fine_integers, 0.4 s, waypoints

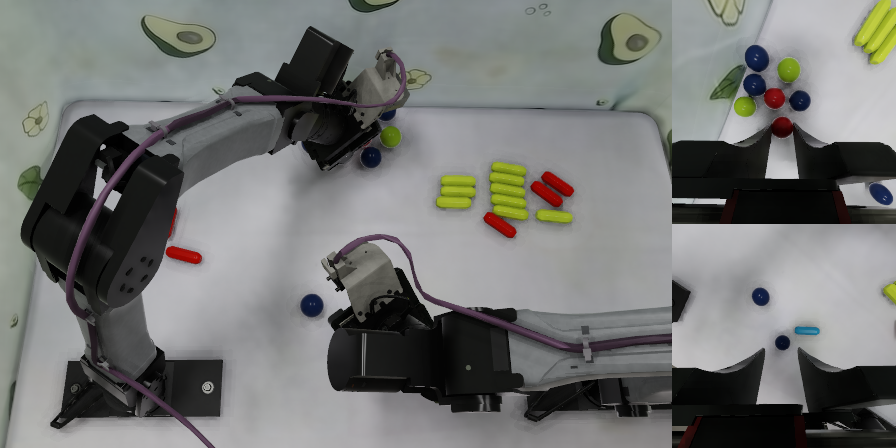R 60 1 82, 47 35 -81, 58 -81 -1, 52. L 344 37 37, 27 -51 -82, -90 -43 -3, 33. Camera -52 54 819, 33 -1 -94, -1 -100 0
6031,82,8156,-26847,-8577,-8544,5195,34351,3720,3730,23157,-14690,7470,3294

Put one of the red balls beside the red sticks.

12354,747,9382,-27518,-6832,-8641,4826,32385,10764,9657,25671,-11610,8382,0
